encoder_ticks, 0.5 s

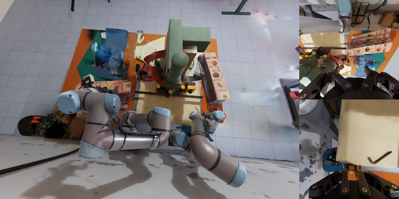R joints -118 -87 -146 -37 90 59, 210 -503 14, -1 0 -100, 100 7 -1, 24. L joints -2 -49 -78 -142 61 89, 265 289 572, 50 -1 -87, 1 100 0, 87. Camera 46 -2 1182, 28 6 -96, 9 -100 -3
703,1061,383,1624,3076,2715,24,2025,1494,1159,429,2741,3060,87

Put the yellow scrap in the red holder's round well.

705,1059,386,1625,3076,2716,23,2025,1494,1159,429,2741,3060,87
